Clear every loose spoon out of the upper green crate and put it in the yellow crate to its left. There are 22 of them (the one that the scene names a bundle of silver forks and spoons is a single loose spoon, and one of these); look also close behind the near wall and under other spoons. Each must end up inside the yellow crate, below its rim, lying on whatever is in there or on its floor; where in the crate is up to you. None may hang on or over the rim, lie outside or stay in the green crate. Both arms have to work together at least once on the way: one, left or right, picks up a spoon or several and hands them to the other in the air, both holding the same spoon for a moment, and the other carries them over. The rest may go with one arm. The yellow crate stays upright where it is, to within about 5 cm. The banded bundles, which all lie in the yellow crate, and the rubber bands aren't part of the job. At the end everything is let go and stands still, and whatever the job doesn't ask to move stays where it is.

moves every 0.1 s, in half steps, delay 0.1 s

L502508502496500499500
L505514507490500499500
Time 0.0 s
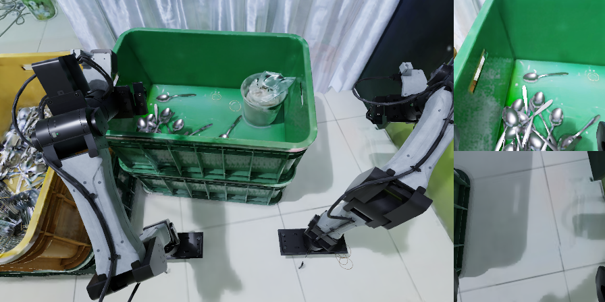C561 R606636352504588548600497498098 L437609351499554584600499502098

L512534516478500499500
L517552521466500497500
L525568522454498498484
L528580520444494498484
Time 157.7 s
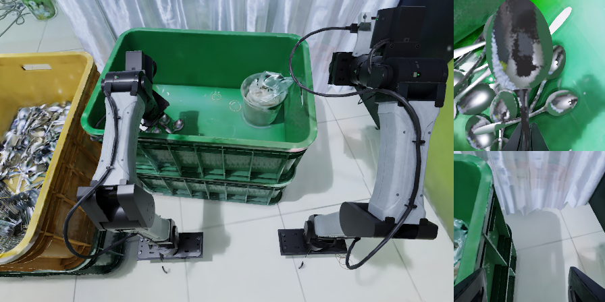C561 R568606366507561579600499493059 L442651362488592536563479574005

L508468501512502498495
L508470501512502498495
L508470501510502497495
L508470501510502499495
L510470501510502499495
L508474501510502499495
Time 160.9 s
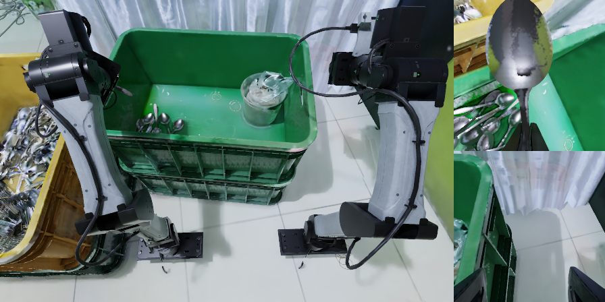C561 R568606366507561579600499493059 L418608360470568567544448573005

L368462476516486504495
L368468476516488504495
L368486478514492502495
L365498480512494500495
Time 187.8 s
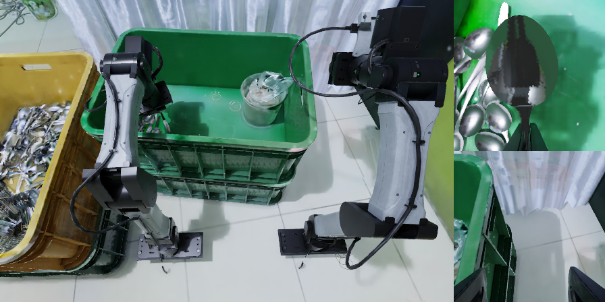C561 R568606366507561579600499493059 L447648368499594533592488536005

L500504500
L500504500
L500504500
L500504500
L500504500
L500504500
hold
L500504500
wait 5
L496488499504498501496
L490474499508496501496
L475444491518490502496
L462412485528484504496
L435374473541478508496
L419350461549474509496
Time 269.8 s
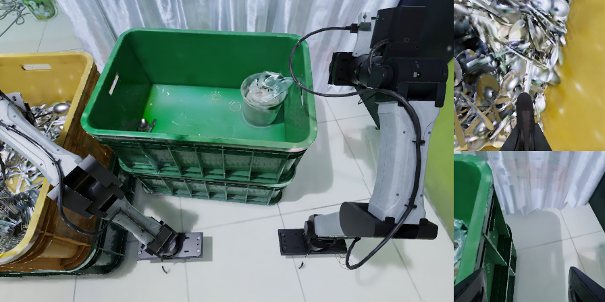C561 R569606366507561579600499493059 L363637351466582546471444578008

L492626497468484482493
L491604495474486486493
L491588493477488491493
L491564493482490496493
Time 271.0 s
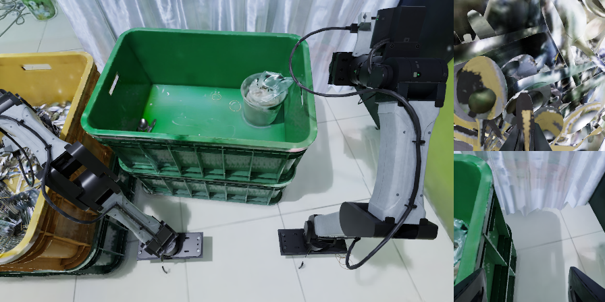C561 R569606366507561579600499493059 L363664350476594524456467584008

L501506496
L501506496
L502504498
L502504498
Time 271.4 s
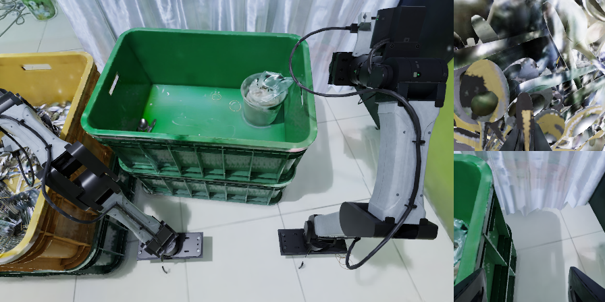C561 R569606366507561579600499493059 L363665350475594523456468584008

L502504498
hold
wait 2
L502500500500500498515
L502500500500500498515
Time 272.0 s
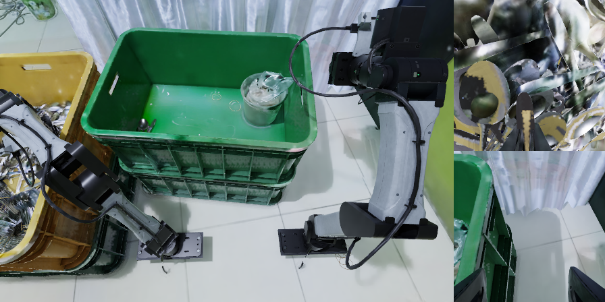C561 R569606366507561579600499493059 L363665350475594522456469584009

L502498500502500500512
hold
hold
L500494502
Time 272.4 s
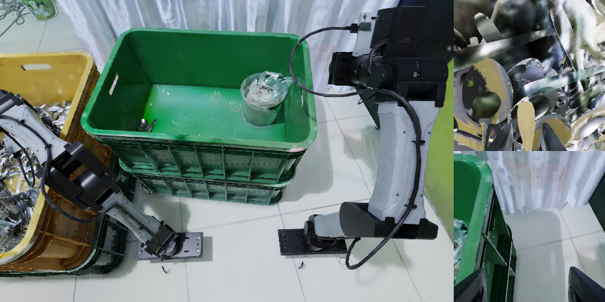C561 R569606366507561579600499493059 L363666350476595522456470584021

L500478502504502503500
L498464502505504505500
L500428502511510512500
L501398504514516518500
L518362502517522524500
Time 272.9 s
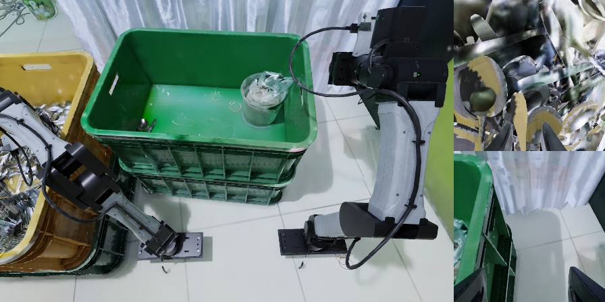C561 R569606366507561579600499493059 L363662350475594524458467584021

L533336498520528529500
L555320495522530531500
L572318494522532531500
L599338497518534529500
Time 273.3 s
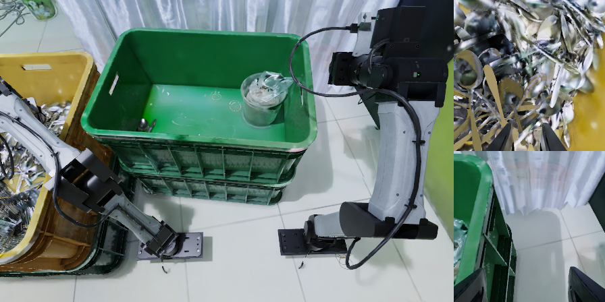C561 R569606366507561579600499493059 L365639351465587536472454584021

L617360500515534524500
L639392501512534518500
L649408502510532515500
L657434501507530511500
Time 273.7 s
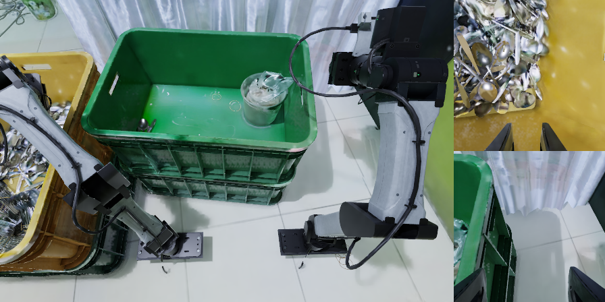C561 R569606366507561579600499493059 L383618353462578550492444582021

L659450501505526509500
L651484500497522504500
L645512501490520501500
L628548505480516497500
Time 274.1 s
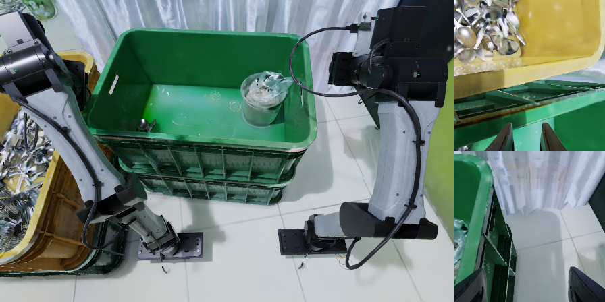C561 R569606366507561579600499493059 L412612356472577558511443581021

L617568512476514495500
L604588508471512494500
L596594507471510494500
L581602497471510492500
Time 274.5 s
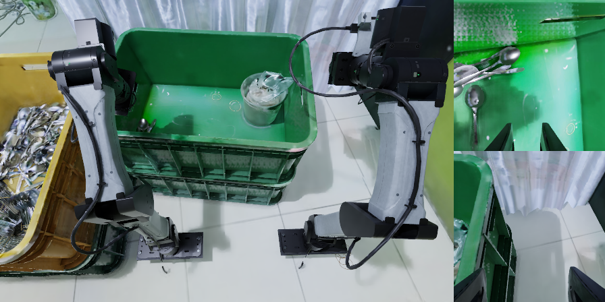C561 R569606366507561579600499493059 L436626358485588546521458588021

L570606489473510492500
L547600480477510491500
L534592474482510487500
L521574479487508488500
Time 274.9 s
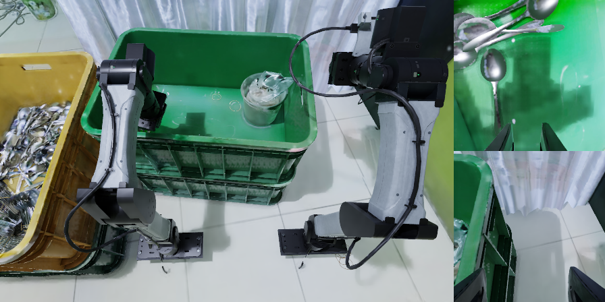C561 R569606366507561579600499493059 L447647354491597525527478594021

L516560484491510489500
L511540495497510490500
L508526499501510492500
L504508503505508495500
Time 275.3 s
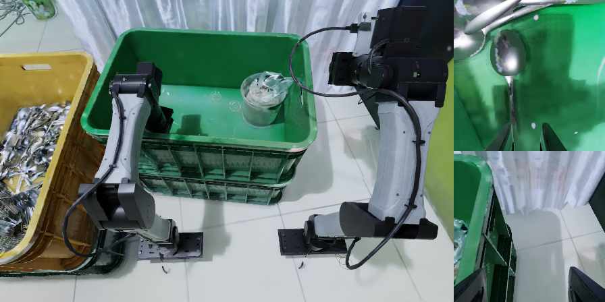C561 R569606366507561579600499493059 L450659350497599515529486595021

L500496502506504497500
L498490502508502499500
L496490499506502499500
L496492499
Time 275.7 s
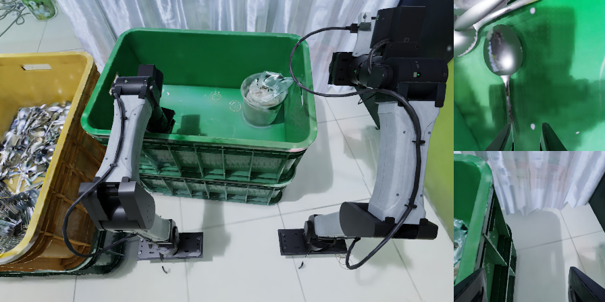C561 R569606366507561579600499493059 L451660351499599516530485594021

L496492499
L496494497
L498496498
hold
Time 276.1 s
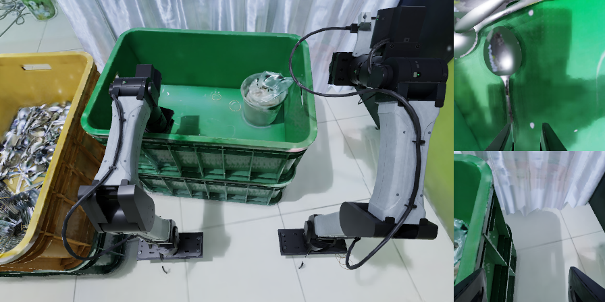C561 R569606366507561579600499493059 L450659351500598518531483594021

hold
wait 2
L500508498492498501500
L501514494482498500500
L501522490474496498500
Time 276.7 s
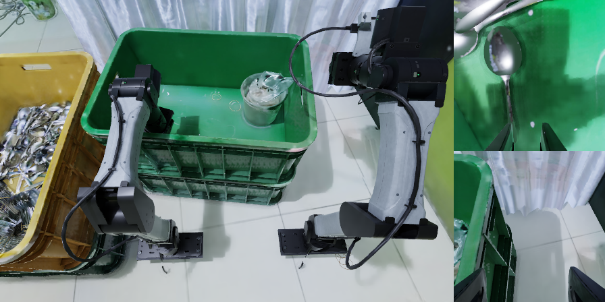C561 R569606366507561579600499493059 L450659350500598518531483594021

L504524488470496500500
L502530484470496500500
L502534484472496500500
L502544482470496500500
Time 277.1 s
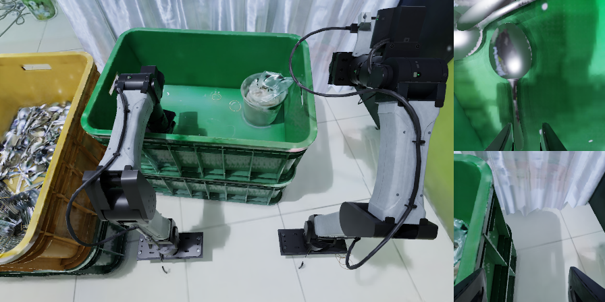C561 R569606366507561579600499493059 L450664350500600505531495595021

L502552482468496500500
L501554480468496500500
L501548480470496500500
L500540482474496500500
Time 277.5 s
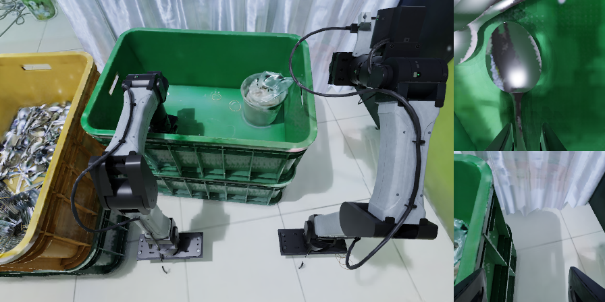C561 R569606366507561579600499493059 L450671349500600493531506595021

L500534484476496501500
L500530484478496501500
L500526484480496501500
L500522484482496502491
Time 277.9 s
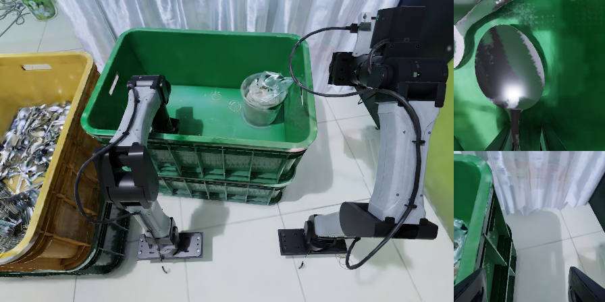C561 R569606366507561579600499493059 L450675349500599487531512594021

L500522484482496502491
L500522482480498501488
L499522478477498503492
L499520478479498503492
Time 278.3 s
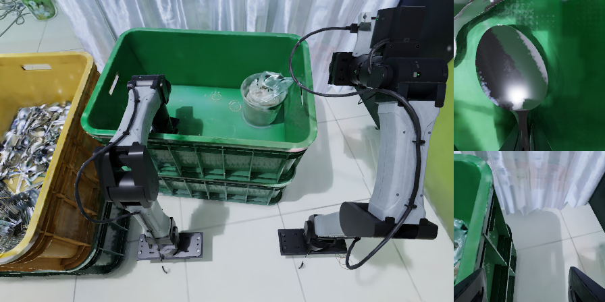C561 R569606366507561579600499493059 L451675350501599488531511594007

L497518475479498503495
L497504475486496502500
L499492478492496503500
L500472482502498502496
L500454488510496503496
L504424499524496503496
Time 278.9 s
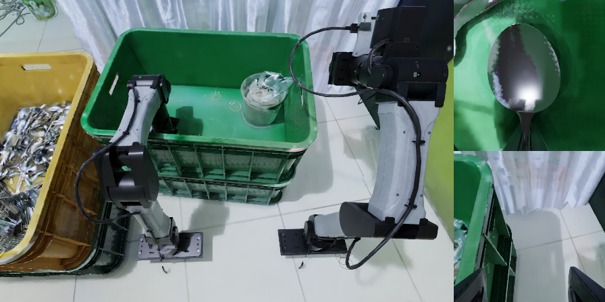C561 R569606366507561579600499493059 L451675350501599489531510595004

L509400511534496503496
L511388520540498501496
L511388520540498501496
L511410510532498500496
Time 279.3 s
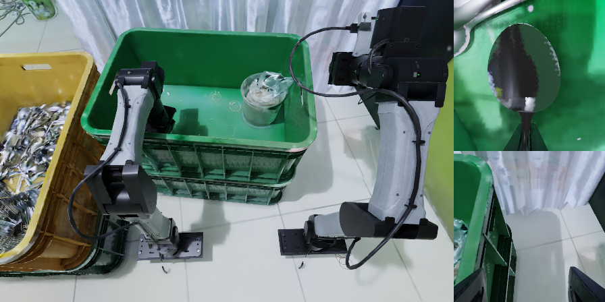C561 R569606366507561579600499493059 L451660353501600510530490595004

L510426503524498499496
L506452499514496500496
L506466497510498501496
L506480497
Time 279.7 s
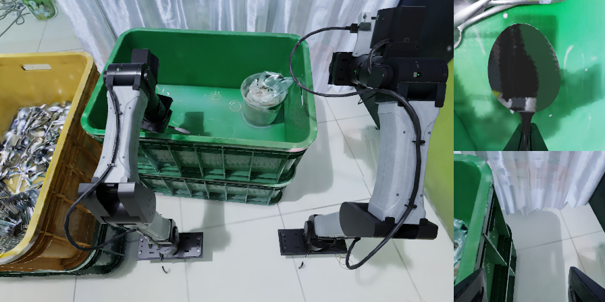C561 R569606366507561579600499493059 L452650355501597523530477593004

L507484495
L505486497
L503486496
L503486496
L503486496
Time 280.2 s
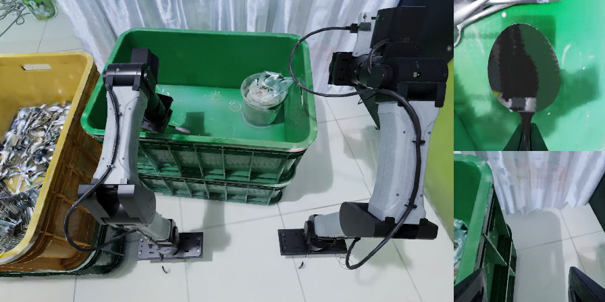C561 R569606366507561579600499493059 L452649355501597524530477592004

L503488496
L500492498
L498496498
hold
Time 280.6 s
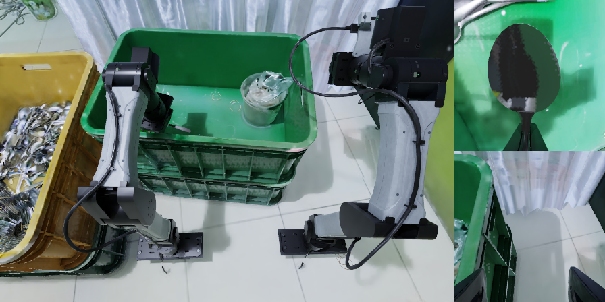C561 R569606366507561579600499493059 L453648354501597525529476592004

hold
hold
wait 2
L497488506504498501496
L494474511510496501496
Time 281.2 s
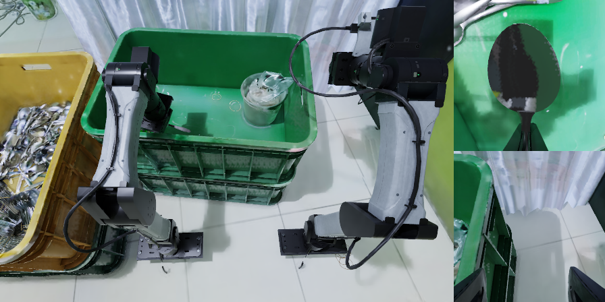C561 R569606366507561579600499493059 L452647354500597525529476592004

L481442520520490505496
L469420522527484506496
L443396521537476509496
L419388515541470512496
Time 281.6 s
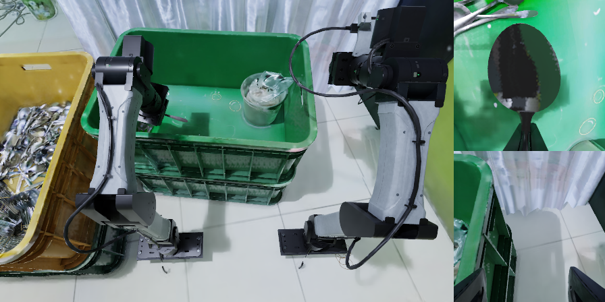C561 R569606366507561579600499493059 L451636357498592538526464589004

L389392503539466513496
L376396495539466513496
L360416493532466514496
L353432494528472514496
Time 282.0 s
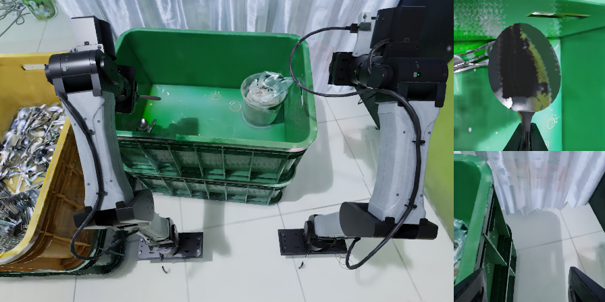C561 R569606366507561579600499493059 L430615357480579558509443582004

L348448504524476513496
L345456515525480511496
L341470529523484509496
L338478533521486509496
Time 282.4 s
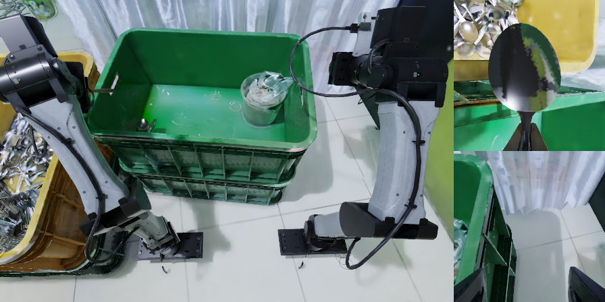C561 R569606366507561579600499493059 L407608353465572560497435576004

L340498537517490506496
L339514539513492506496
L366562548498498500496
L390598556487502494496
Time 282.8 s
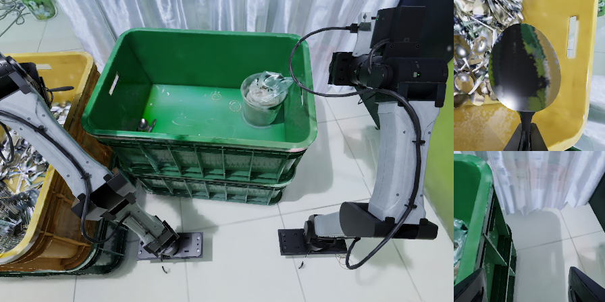C561 R569606366507561579600499493059 L382610354456570557486432572004

L430632557477508491496
L450652554469510488496
L469662548468512486496
L475658547467512489496
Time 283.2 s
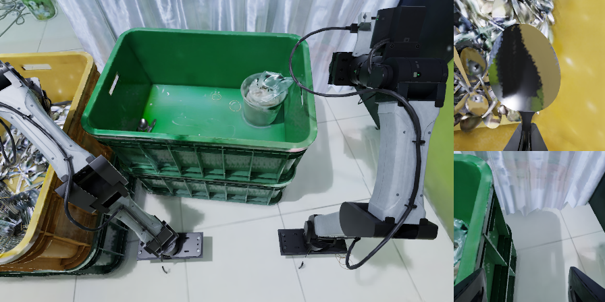C561 R569606366507561579600499493059 L373631359465581546481445582004

L483654538469512490496
L482644530471510492496
L481622522476508495496
L481606518480508495496
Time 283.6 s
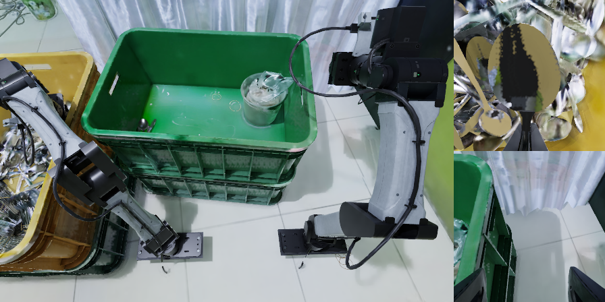C561 R569606366507561579600499493059 L373654362474591532480463591004

L484584514484508498496
L486568512488508498496
L488550511492506499496
L491536509494504499496
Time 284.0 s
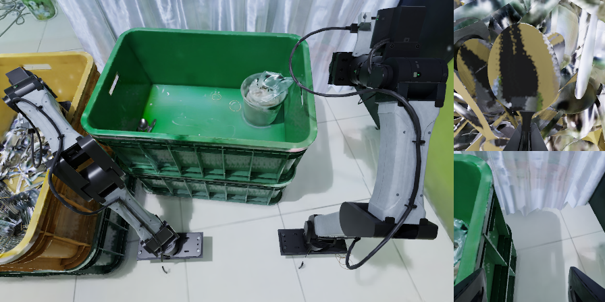C561 R569606366507561579600499493059 L372664363477594526481470594004

L491530509
L491530507
L493528507
L493528507
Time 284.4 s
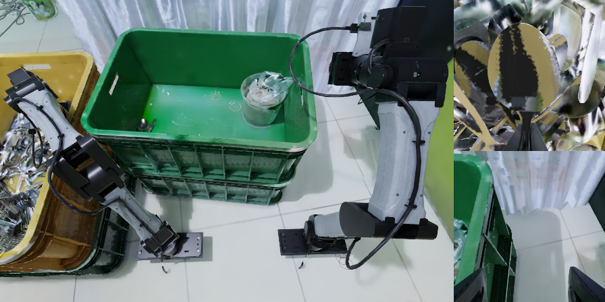C561 R569606366507561579600499493059 L372665363477594525482471594004

L493524507
L495518503
L498510502
hold
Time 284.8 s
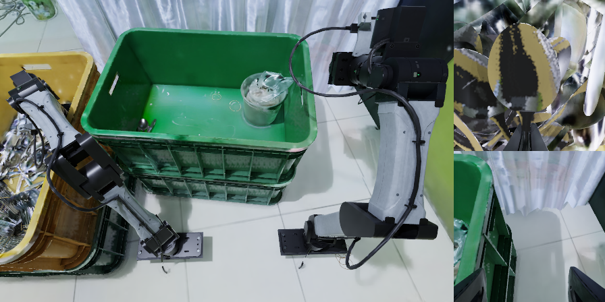C561 R569606366507561579600499493059 L371668364478595524483472594004

hold
hold
hold
L502498498500500500518
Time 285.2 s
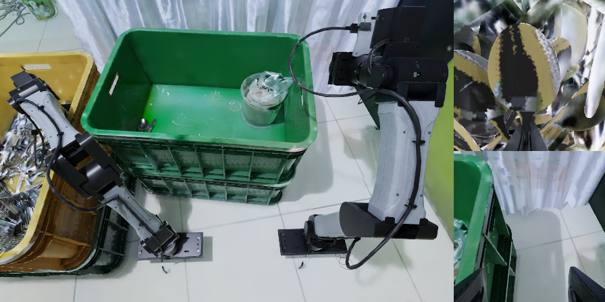C561 R569606366507561579600499493059 L371668364478595524483472595004

L502498498500500500518
L502498498500500500514
L503498496
L503498496
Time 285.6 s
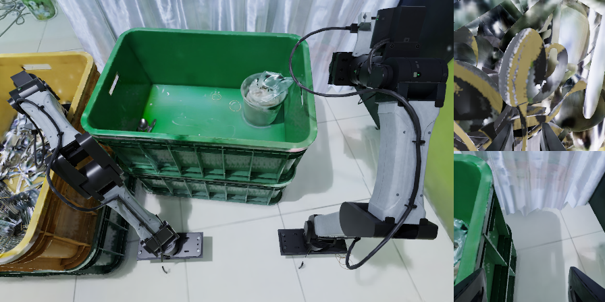C561 R569606366507561579600499493059 L371668365477594524483472594021

L503498496
L503484496502504502500
L502470498503508505500
L502436498506518513500
L502400498509524519500
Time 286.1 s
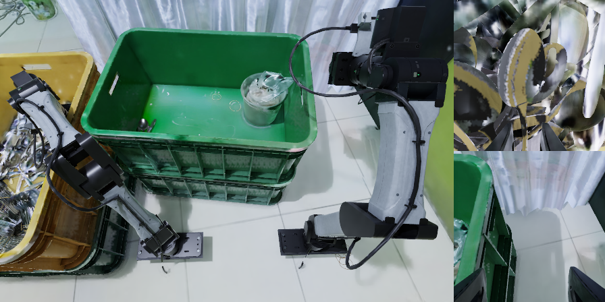C561 R569606366507561579600499493059 L371668365477594524485472595021

L507352493516536530500
L512320487521542537500
L531308478521550541500
L546312474519554541500
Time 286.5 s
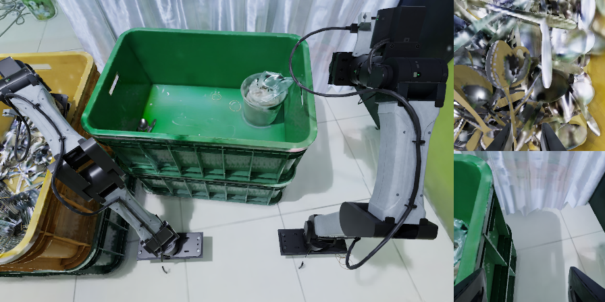C561 R569606366507561579600499493059 L372646364468588536509465593021

L573336469513558540507
L595356470509560538507
L622378476503562537510
L641388485503566537506
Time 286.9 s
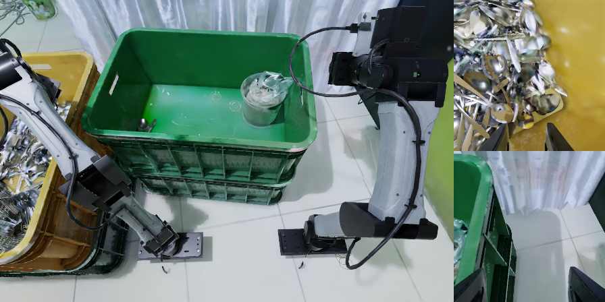C561 R569606366507561579600499493059 L380626359462580547536466587029

L655412491501568534509
L657430489498566532506
L654462495493566525510
L647492500487564522507
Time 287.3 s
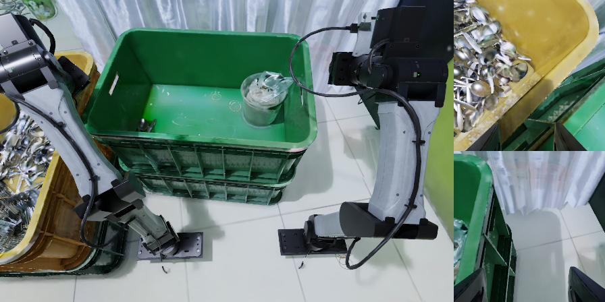C561 R569606366507561579600499493059 L406612359469574560569474567041

L633524504479560517509
L626542505476558515506
L612552507476556513509
L602558508476554513507
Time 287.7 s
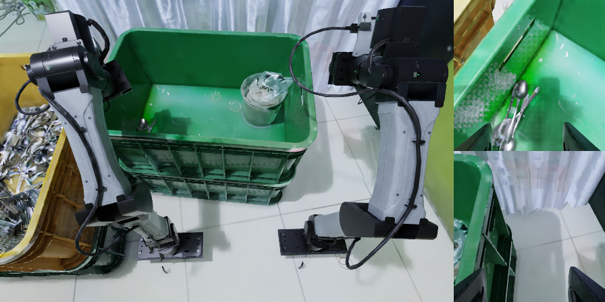C561 R569606366507561579600499493059 L430617360485580558590487541052

L582556505478548511506
L568548505483544510500
L544538504487536508500
L529532506489532507500
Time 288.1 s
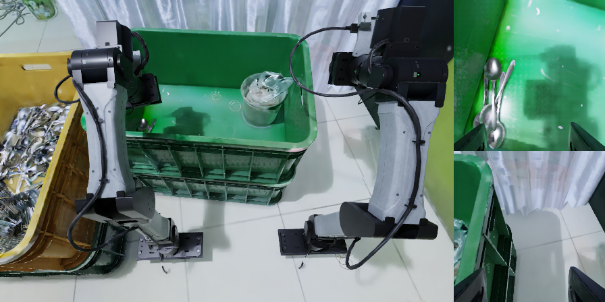C561 R569606366507561579600499493059 L444628360495588547598496517059

L517522506493524505500
L515518508495520503500
L513510510498514500500
L511504512500510498500
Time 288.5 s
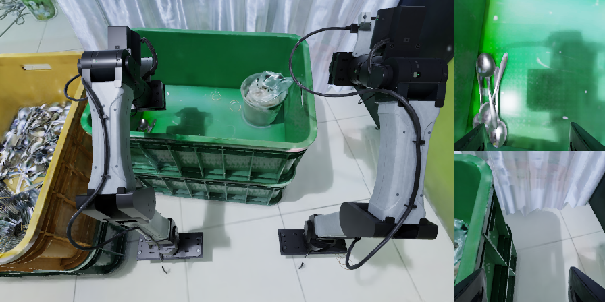C561 R569606366507561579600499493059 L446633359497590543600501506059

L509500511503506496500
L507498511505504497500
L507498509
L507496509505502497500
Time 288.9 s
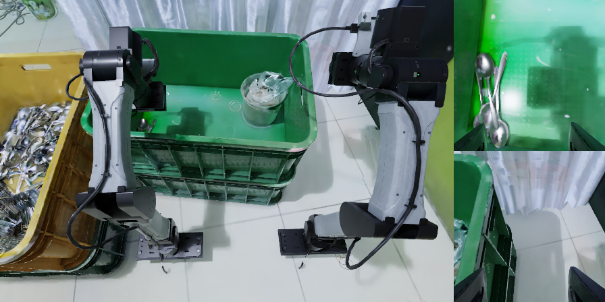C561 R569606366507561579600499493059 L446633359497591542600502504059

L507494509505502497500
L505494509
L503494506
L501494504
